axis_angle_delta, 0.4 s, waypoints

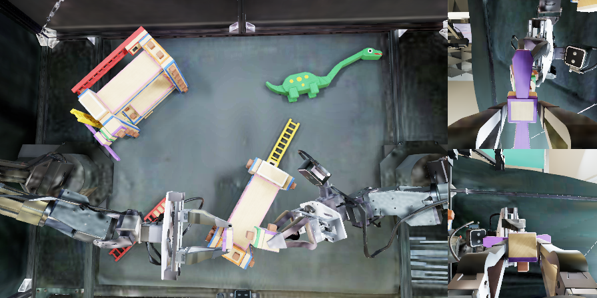R -108 -46 308, -28 94 20, -1 -21 98, 30. L -106 33 317, -3 -100 0, 100 -3 1, 30. Camera -6 5 862, 10 6 -99, 0 -100 -6

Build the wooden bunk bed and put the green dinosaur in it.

right position: 0.3 0.3 0.7; rotation: 0.96 0.02 -0.29 1.7; gripper: 0.0
left position: 0.5 -0.3 0.2; rotation: -0.60 0.03 0.80 0.9; gripper: 0.0
